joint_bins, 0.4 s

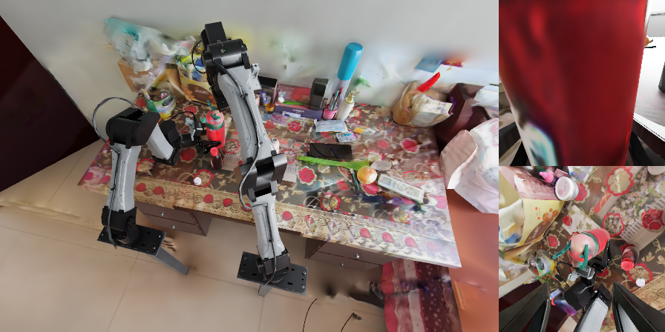R joints 33 122 152 -90 3 86, 393 7 316, 45 22 -87, -69 -54 -49, 57. L joints -1 139 53 82 60 6, 450 85 53, 48 -88 -3, -88 -48 -5, 73. Camera -123 -194 809, 52 12 -85, 23 -97 0

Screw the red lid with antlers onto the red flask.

134 134 124 123 117 122 144 128 129 129 130 128 126 85
